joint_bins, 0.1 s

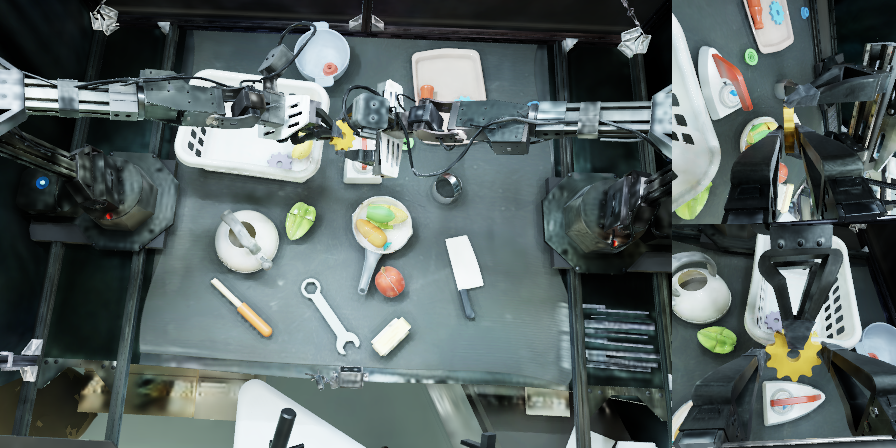R joints -11 0 24 3 10 -16, 86 36 196, 13 80 -58, 98 -2 19, 51. L joints 13 -14 40 -6 10 -68, 87 52 199, 16 -80 -58, -16 -60 78, 9. Camera -287 27 1003, 26 2 -97, 5 -100 0

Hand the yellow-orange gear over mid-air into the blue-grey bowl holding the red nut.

128 128 128 128 128 128 164 128 128 128 128 128 128 0
